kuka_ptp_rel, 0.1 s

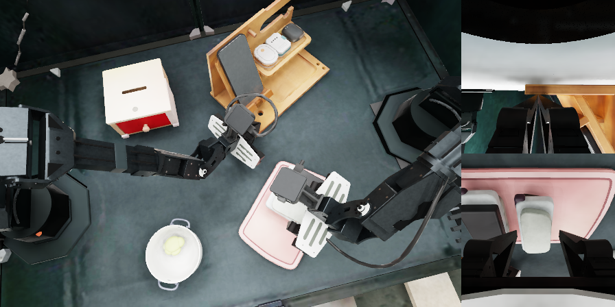R joints 29 8 23 -25 55 89, -135 -103 69, 24 28 -93, -72 69 3, 54. L joints -1 30 23 -56 -37 34, 91 -77 23, 48 -77 -43, 85 53 0, 0. Camera -181 22 665, 32 -3 -95, -22 -97 -5

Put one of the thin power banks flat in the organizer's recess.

R: PTP_REL {A1 0.04, A2 0.00, A3 0.13, A4 -0.05, A5 -0.07, A6 0.09}
R: GRIP(54.9)
L: PTP_REL {A1 -0.05, A2 0.09, A3 0.03, A4 -0.04, A5 -0.31, A6 0.08}
